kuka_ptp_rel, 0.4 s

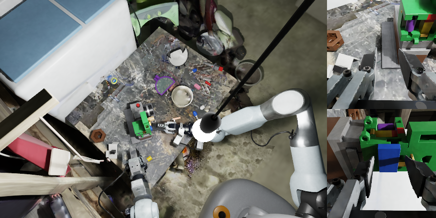R joints -127 -43 58 104 21 -12 49, 654 -162 138, 89 45 -1, 2 -2 100, 39. L joints 122 58 -80 -94 -114 4 -8, 672 -19 149, 66 -56 -50, -66 -75 -4, 27. Camera 483 17 1099, 17 -28 -94, -85 -53 0

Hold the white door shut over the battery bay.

R: PTP_REL {A1 0.18, A2 0.26, A3 -0.15, A4 0.16, A5 -0.12, A6 0.00, A7 -0.07}
R: GRIP(40.4)
L: GRIP(28.8)
